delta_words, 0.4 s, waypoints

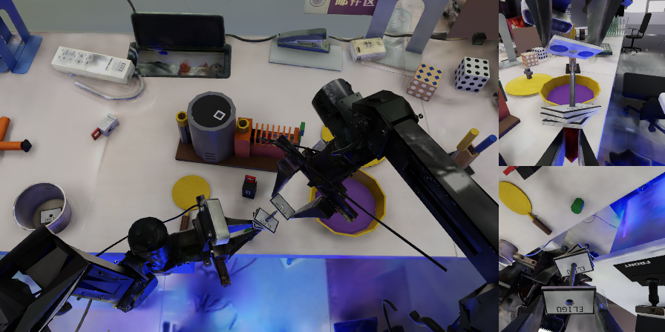R 68 650 280, -54 82 -18, 67 29 -68, 43. L 16 720 263, 95 5 31, 31 1 -95, 15. Camera 840, 1 88 47, 100 -1 0

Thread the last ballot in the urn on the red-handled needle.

R left 2 down 3 tipright 1 close 6 L left 1 tipaway 0 close 15
